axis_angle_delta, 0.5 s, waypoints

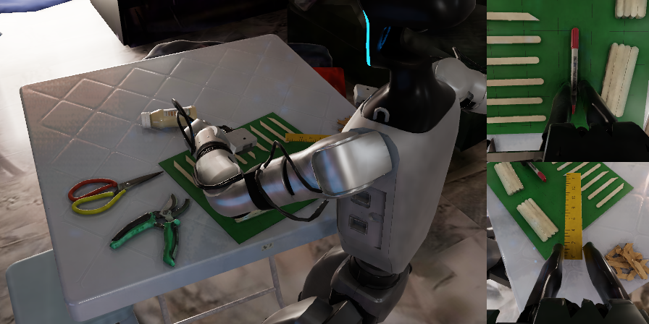R 155 -218 52, 53 38 -76, 57 -82 -1, 26. L 292 30 15, -10 -38 -92, -97 25 0, 11. Camera -216 632 746, 48 -60 -65, -78 -62 0

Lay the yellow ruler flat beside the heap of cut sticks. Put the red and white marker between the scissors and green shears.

right position: -0.4 -0.4 0.2; rotation: 0.00 0.07 -1.00 8.7; gripper: 0.0
left position: -0.2 0.1 -0.4; rotation: 0.90 0.31 -0.31 0.7; gripper: 0.0
